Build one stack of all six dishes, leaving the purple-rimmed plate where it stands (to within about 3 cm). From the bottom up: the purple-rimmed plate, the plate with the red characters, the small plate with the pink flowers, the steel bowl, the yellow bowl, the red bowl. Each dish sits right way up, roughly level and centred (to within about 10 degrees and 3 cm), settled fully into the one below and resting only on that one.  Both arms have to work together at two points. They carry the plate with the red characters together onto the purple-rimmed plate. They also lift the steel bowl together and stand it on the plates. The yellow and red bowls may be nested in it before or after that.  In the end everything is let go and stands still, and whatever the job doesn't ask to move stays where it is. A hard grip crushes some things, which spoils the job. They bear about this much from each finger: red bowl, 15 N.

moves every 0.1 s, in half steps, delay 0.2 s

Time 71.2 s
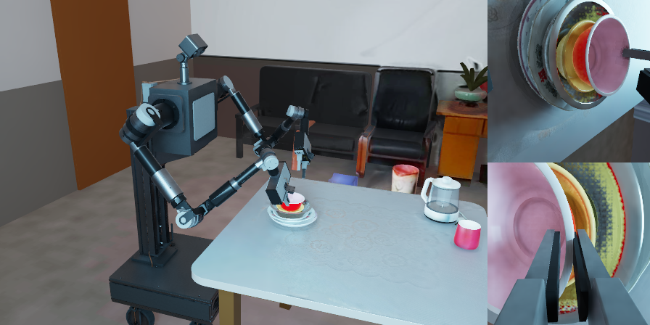C521 R544700658534587536471546416006e453693615 L561683702490572432466433434082e534682815 E500546

R500508500
R500508500
R500508500
R500508500
R498508501
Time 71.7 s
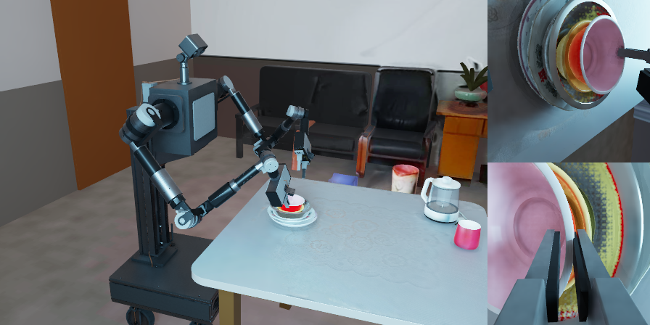C521 R544702658534587536471546416006e452693615 L561683702490572432466433434082e534682815 E500546

R498508501
R500508500
R500508500
R499508498
hold
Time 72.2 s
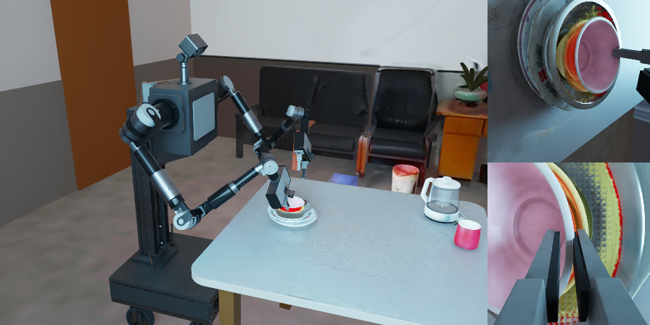C521 R544705658534587536471546416006e450694615 L561683702490572432466433434082e534682815 E500546

hold
hold
hold
R501498502500500500511
R501498504500500500511
R498488501
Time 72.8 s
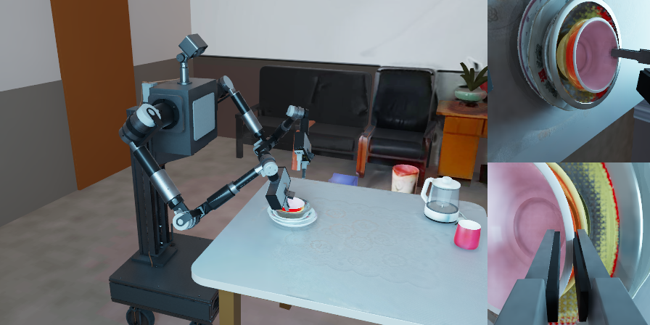C521 R544705658533587536471546416010e450694615 L561683702490572432466433434082e534682815 E500546

R494480496
R487464487
R483450480
R483434463
R482420447
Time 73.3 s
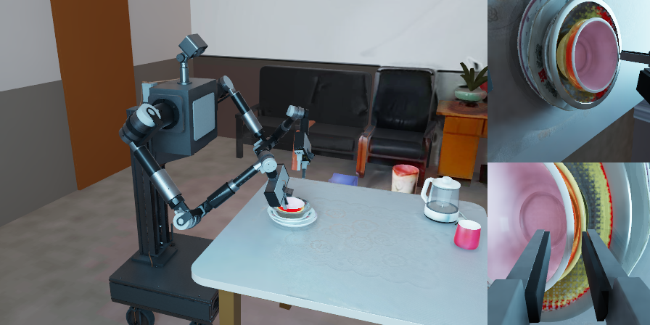C521 R541701657533587536471546416017e451693614 L561683702490572432466433434082e534682815 E500546

R485418444499502498540
R488420447499502498540
R494454470499500498537
R502488493499500498524
R498500501500500500505
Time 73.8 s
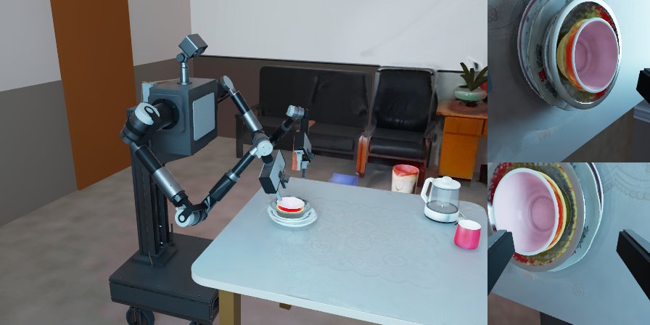C521 R537681644534587536470546416066e457686607 L561683702490572432466433434082e534682815 E500546

hold
hold
hold
hold
hold
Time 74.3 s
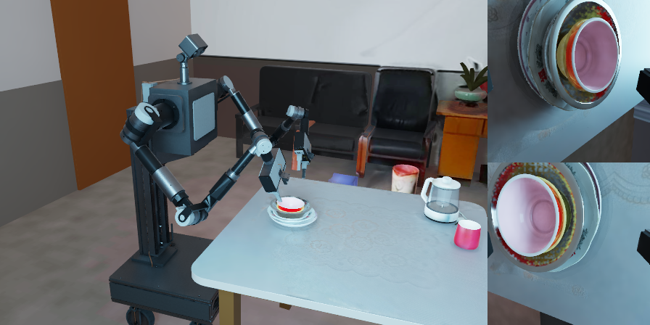C521 R537680644534587535471546416081e458685606 L561683702490572432466433434082e534682815 E500546

hold
hold
hold
hold
hold
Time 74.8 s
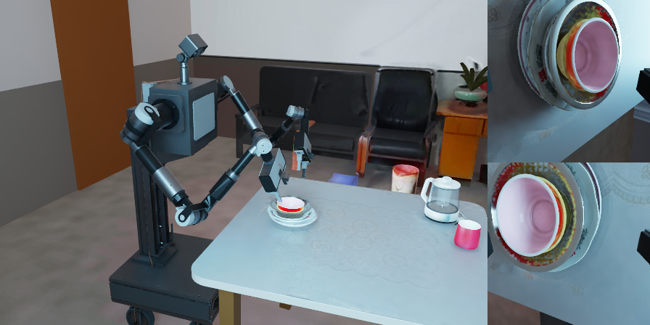C521 R537680644534587535471546416081e458685606 L561683702490572432466433434082e534682815 E500546

hold
hold
hold
hold
hold
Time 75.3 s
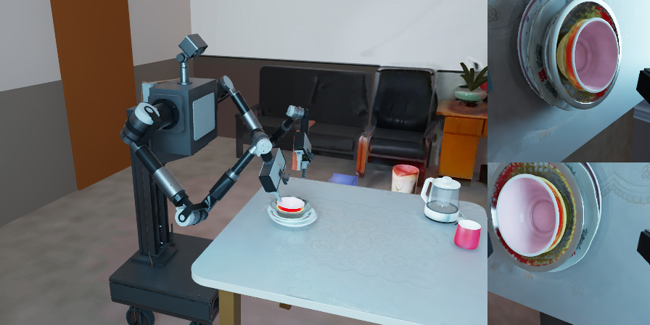C521 R537680644534587535471546416081e458685606 L561683702490572432466433434082e534682815 E500546

done
